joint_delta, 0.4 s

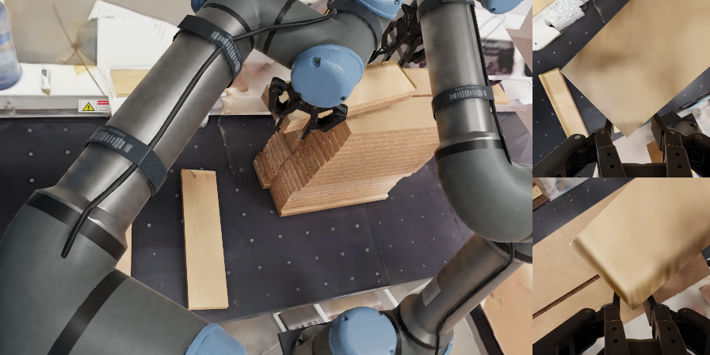R joints -97 -103 -59 -114 92 -159, 521 -483 432, -9 6 -99, 48 88 0, 29. L joints -131 -99 -66 -99 92 -13, 350 -171 430, 9 -5 -100, -47 -88 0, 45. Camera -100 216 1007, 47 -41 -78, -27 -91 32

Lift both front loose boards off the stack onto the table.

R623514477512509546503 L563619368518501485486
